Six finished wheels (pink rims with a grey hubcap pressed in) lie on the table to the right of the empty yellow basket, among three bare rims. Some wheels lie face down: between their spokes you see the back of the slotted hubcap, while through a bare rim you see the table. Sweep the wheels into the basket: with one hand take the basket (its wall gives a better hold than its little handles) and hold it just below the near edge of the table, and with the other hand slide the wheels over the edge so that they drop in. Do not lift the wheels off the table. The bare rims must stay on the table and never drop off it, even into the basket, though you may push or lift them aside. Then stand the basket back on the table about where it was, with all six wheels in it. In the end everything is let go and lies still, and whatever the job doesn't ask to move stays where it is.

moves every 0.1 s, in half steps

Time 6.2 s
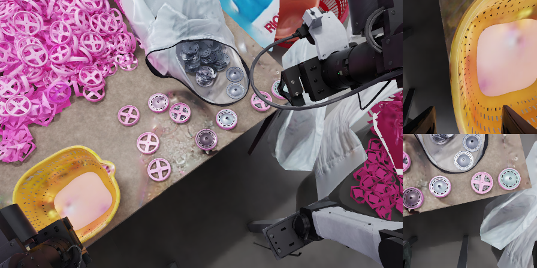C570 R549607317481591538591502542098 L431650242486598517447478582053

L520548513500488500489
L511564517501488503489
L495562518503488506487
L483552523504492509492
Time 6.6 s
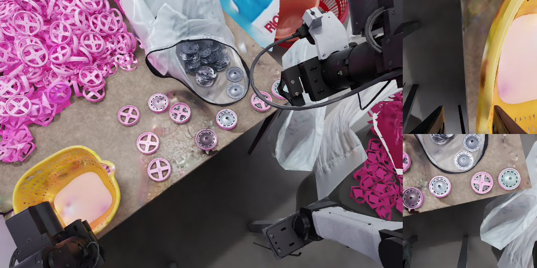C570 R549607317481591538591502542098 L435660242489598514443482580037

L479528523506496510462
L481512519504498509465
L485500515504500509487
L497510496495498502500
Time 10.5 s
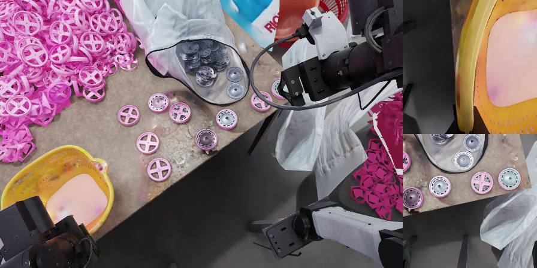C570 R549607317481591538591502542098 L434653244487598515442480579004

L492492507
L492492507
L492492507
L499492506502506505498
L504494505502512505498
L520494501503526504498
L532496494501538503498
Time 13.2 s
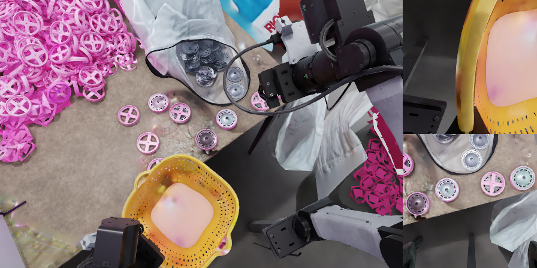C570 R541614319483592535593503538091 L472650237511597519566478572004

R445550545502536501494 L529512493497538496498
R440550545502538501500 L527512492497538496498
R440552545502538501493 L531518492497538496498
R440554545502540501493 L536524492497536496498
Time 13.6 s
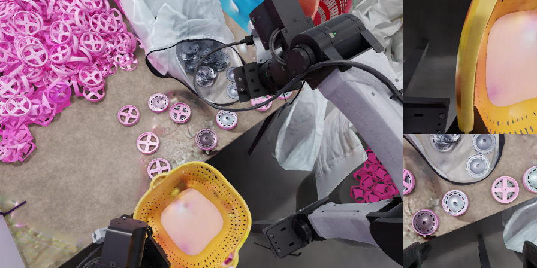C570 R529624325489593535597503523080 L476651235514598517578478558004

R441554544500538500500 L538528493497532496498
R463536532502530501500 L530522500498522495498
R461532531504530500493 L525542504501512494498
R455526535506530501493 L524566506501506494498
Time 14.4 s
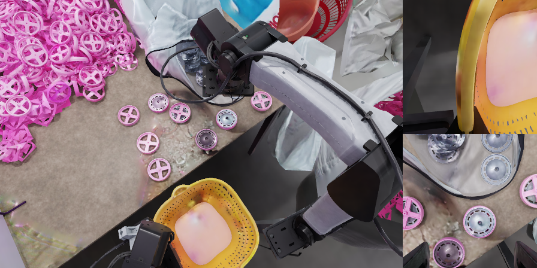C570 R514639333499595532600501499067 L480668232516598511585480549004

R438536540504530500500 L514570516507500495498
R457532527503524499500 L512552515505500496498
R460536524503526499494 L513548518507500495498
R457532530503528499494 L513548523510500494498
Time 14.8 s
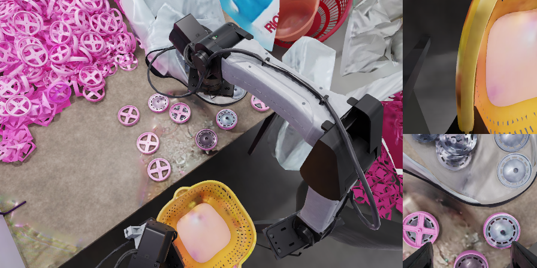C570 R507646336502595531599502490063 L480676232516598511585481549004

R442540537503530499500 L511562517507500495498
R440554532497534496492 L509572514505500496498
R447562524495538493492 L511574517507500495498
R459552517495536493500 L513564523510500494498
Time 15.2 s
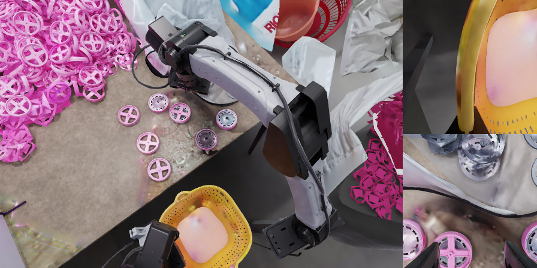C570 R493654344504595531597504474052 L480689230515599507585484550004

R472558510497528492500 L517544536513492493498
R481566506497520492500 L524526549515484492498
R486570506498516490500 L526518554515480492498
R490574506499510493500 L526510554512470495498
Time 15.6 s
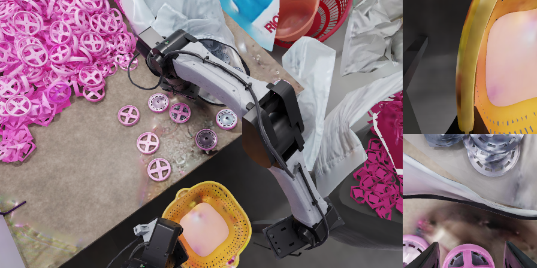C570 R489664345508596527594502465052 L482694234516598510581481555004

R496570503503506495500 L524502553509464496498
R500558500505504496500 L523494555509464496498
R502550501505504496500 L523490559511462497498
R498536504506502497500 L521492554508462497498
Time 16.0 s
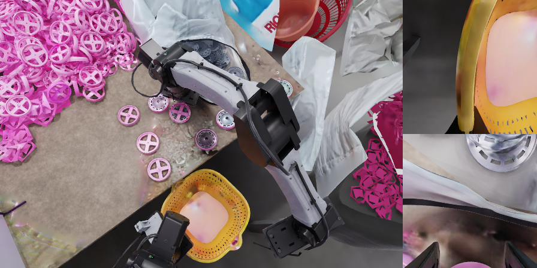C570 R489673345509596527593502464052 L485694240514598514571480567004

R501534503505502496500 L518494543505464498498
R503532499504502493500 L514496537505474498498
R504528497502502492500 L513496532504484500498
R506530497500502491500 L512498529504492500498
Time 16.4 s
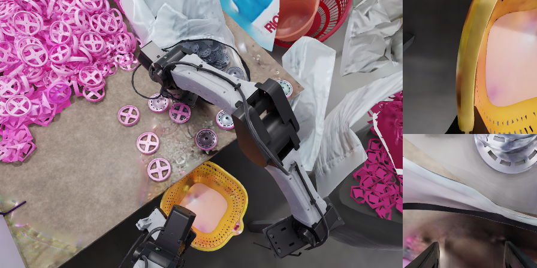C570 R488674346507595529593504464052 L486694244512598516563480575004

R510532494500502491500 L515496528
R511534492498502490500 L513498527
R511532492498502490500 L512498524
R510524494500502491500 L509500518
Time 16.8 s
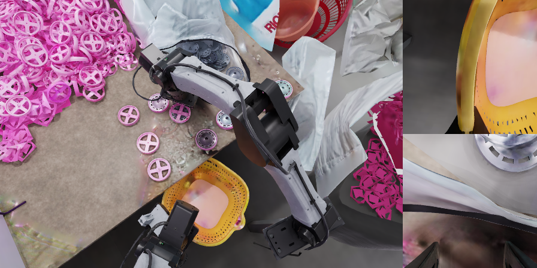C570 R488676346507596529593504464052 L488693247512598517562479576004

R510522494500502491500 L507500513
R510522494500502491500 L505500512
R510518494500502491500 L505500512
R510518494500502491500 L505500512
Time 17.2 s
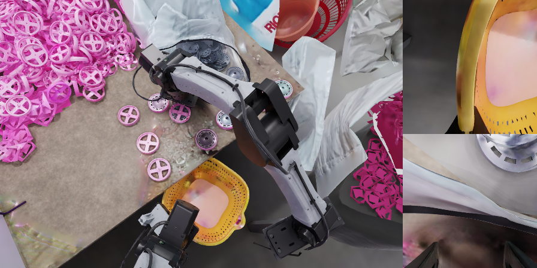C570 R487677346507595529593504464052 L488693247512598517562479576004

R511518492498502490500 L505500512
R511520492498502490500 L505500512
R511518492498502490500 L504500509
R511518492498502490500 L503500506
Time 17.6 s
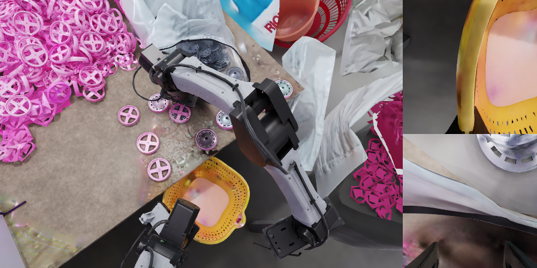C570 R487677346507595529593504464052 L488693248512598518562479575004

R511518492498502490500 L503500504
R511518492498502490500
R511520492498502490500
R511516492500500491500
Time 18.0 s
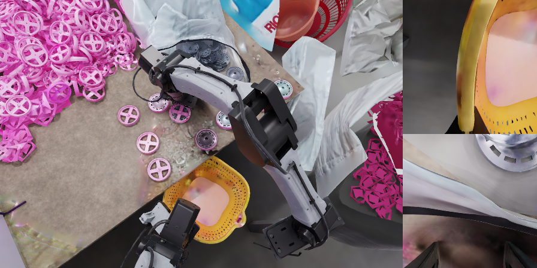C570 R488677346509595529593503463052 L488693248512598518562478575004

R509512496498500495500
R510512494
R510512494497500494500
R510514494497500494500
R510512494
R509512496
R507512495
R509512496
R507512495
R509512496
R509512496
R507512495
R505506487
R503502477
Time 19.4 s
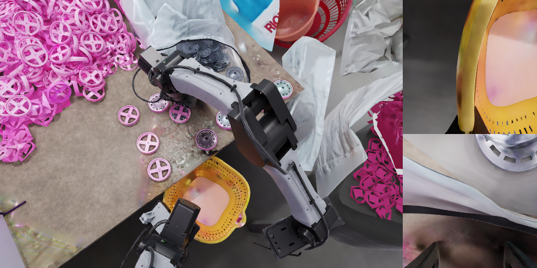C570 R487677346509595530593502463052 L488693248512598518562478575004

R496488455496498495500
R492476437495496497500
R485476420487482500500
R483476416482468504500
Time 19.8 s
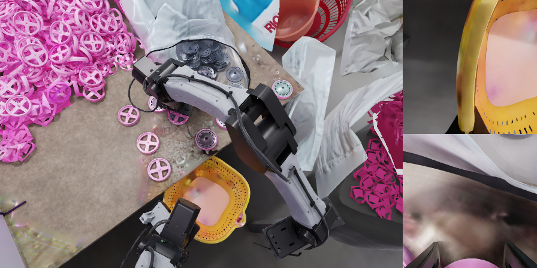C570 R485677338510595529595499468052 L488693249512598518562478575004

R482476418481458506500
R483476421483450507500
R480476422489446508500
R476476420494442508500
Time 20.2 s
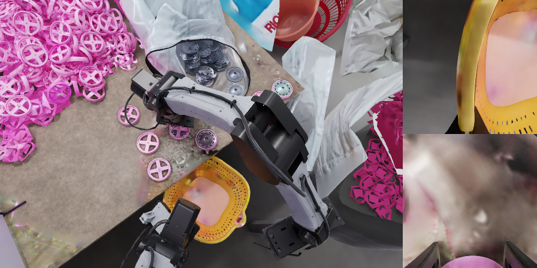C570 R485677328506597523599497485052 L488693249512598518562478575004

R478476421496440507500
R478476425498440508500
R486478427500442509500
R492478428500442509500
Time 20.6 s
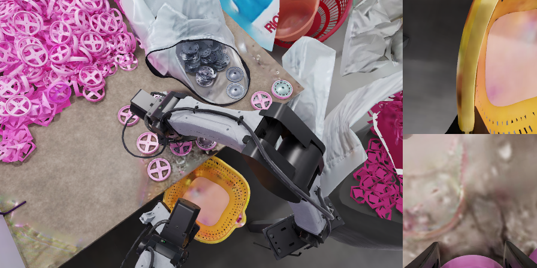C570 R484677313500598521599497517052 L488693249512598518562478575004

R499476429500442509500
R502478431500440509500
R512478434499444511500
R521478434499448511500
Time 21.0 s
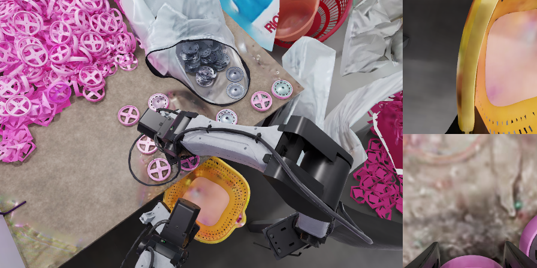C570 R487677303495598520592497539052 L488693249512598518562478575004

R532478435499464511500
R538478436501476512500
R530478448501486512500
R526458455501492512500 L513500509
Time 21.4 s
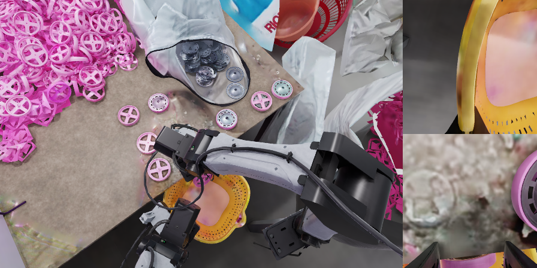C570 R496676292493598518585497552052 L488693249512598518562478575004

R521436459501496512500 L526500518
R514444469502498510500 L524498519
R495450502502496510500 L534498529
R480464534502492505500 L544498537
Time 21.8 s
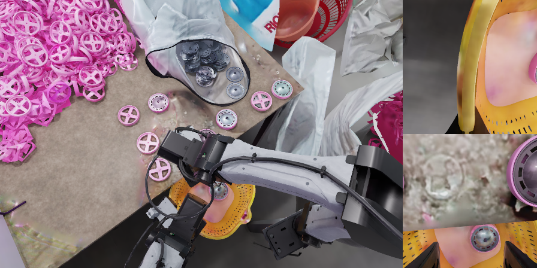C570 R497669290488597520584500554052 L493693252512598518563479575004

R467466550503490506500 L551500540
R452470565504488509500 L553498541
R450482569504486509500 L548500538
R447490571506484510500 L547502536
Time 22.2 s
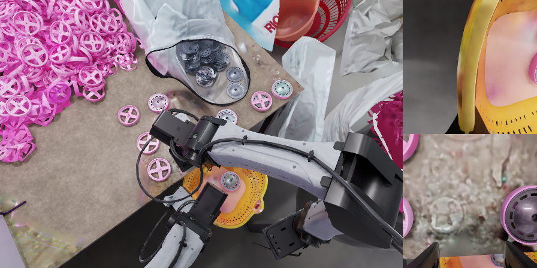C570 R491666300486596522583499556052 L503693260513597519563477574004

R456492554504484509500 L531502523
R450488557505484512500 L519502515
R444484563506484514500 L511502508496496503498
R434482578508484515500 L513506509495496504498
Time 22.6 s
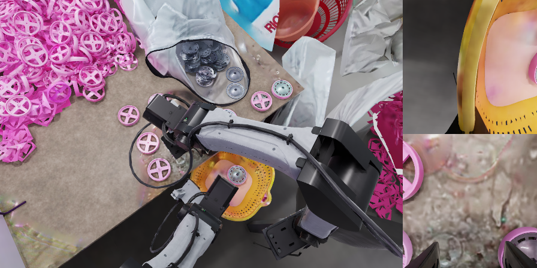C570 R485667309483596523579499561052 L508693264513597520562477575004

R448484561506486514500 L509504505
R448484561507484513500
R446486564509484514500 L492504494
R437486578508484515500 L490504493
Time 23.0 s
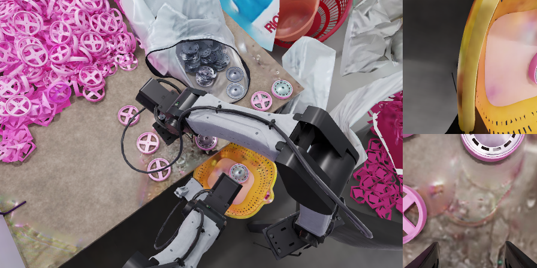C570 R478667318479594526576500565052 L510693265513597520562477575004

R450486562507486513500 L492504494
R450484562507486513500 L492504494
R446482564509484514500 L494504495
R437484578508482515500 L494504495
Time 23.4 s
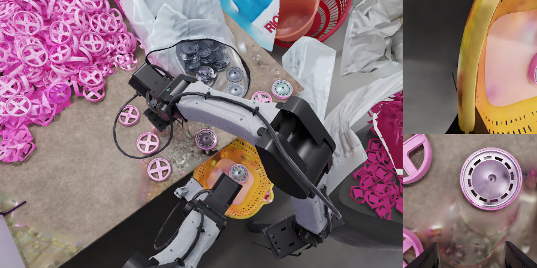C570 R472667327475593528573500568052 L510693265512597519562477575004

R454488562507486513500 L494504495
R457488561505486512500 L495502497
R451486563505484512500 L495502497
R439484577509482514500 L496502495
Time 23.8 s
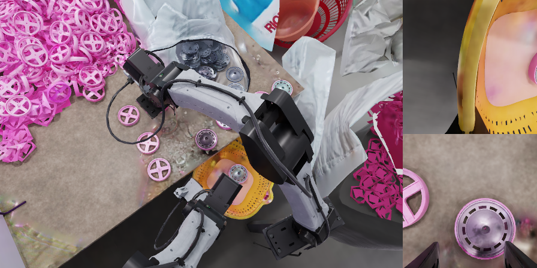C570 R463667339469590530570500572052 L509693264512597519562478575004

R457488556505486512500 L495502497
R465508549503486508500 L495502497
R467518546503486508500 L496502498
R464518547503486508500 L495502497
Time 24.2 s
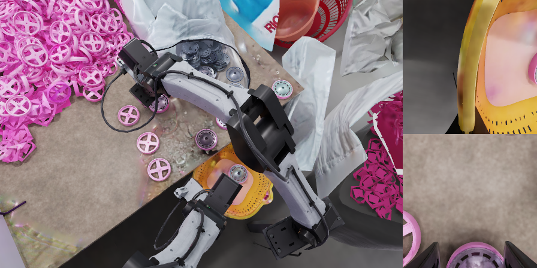C570 R457669347465588531566499575052 L509693264512597519562478575004

R480528530501490507500 L495502497
R489526517501492507500 L495502497
R491520509503494508500 L495502497
R490522506503494508500 L496502498
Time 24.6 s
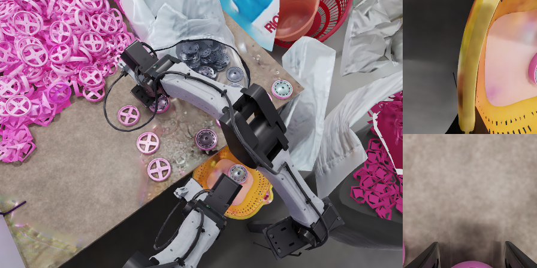C570 R457674349465589531565499576052 L509693264512597519562478575004

R490520506501494507500 L496502498
R489516508503494508500 L496502498
R489516508503496508500
R492520507501496507500
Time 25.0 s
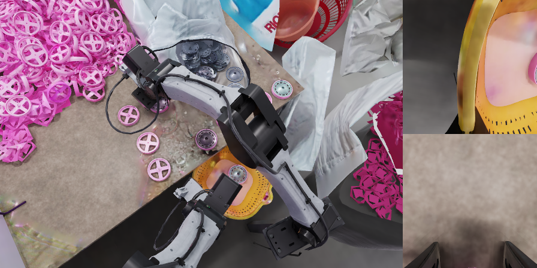C570 R456677349464588531565499576052 L509694264512598519562478576004

R492518507501496507500
R494524503499496506500
R496524503497496505500
R500524500496496503500
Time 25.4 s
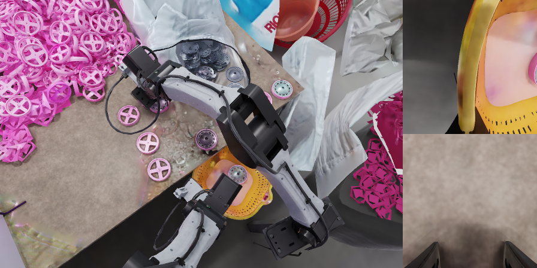C570 R455677350462587533564499576052 L509694264511598518562479576004

R501524498495496502500
R503524499496496500500
R504524497496496500500
R503524499496496500500
R503524499496496500500
R503524499496496500500
R503522499495496502500
R503524499496496500500
R504522497
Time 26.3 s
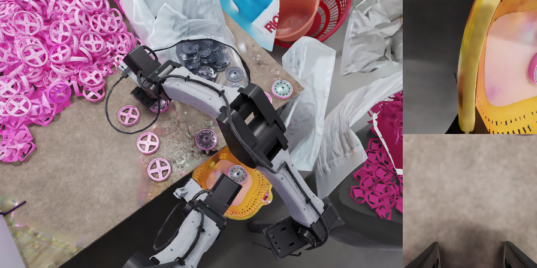C570 R455677350461586532564500577052 L509694264511598518562479576004

R504522497
R504522497
R504522497
R504522497
R504522497
R505522498
R506522497
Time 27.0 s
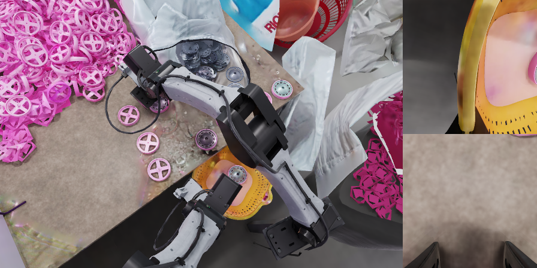C570 R454677350461586532564500577052 L509694264511598518562479576004

R507522495
R507522495
R507522495
R515514490
R521506486
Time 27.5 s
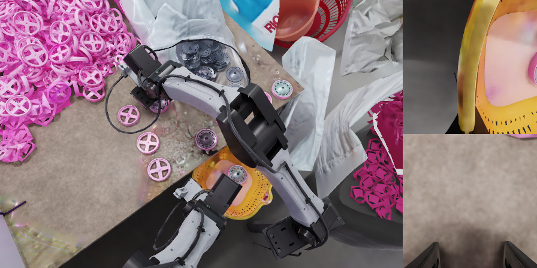C570 R454677350459585532563501577052 L509694264511598518562479576004

R540490471494500495500
R559474456491500491500
R579474440484500483500
R588476435481500476500
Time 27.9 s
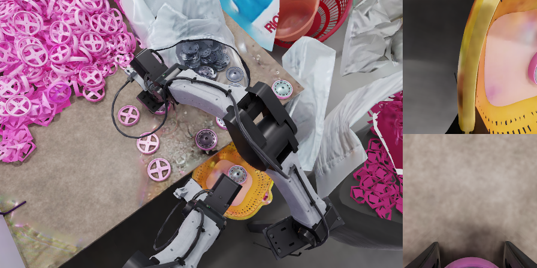C570 R461677345462588529563502578052 L509694264511598518562479576004

R576476445484500478500
R579476444483500477500
R583476440481500476500
R578476446483502480500
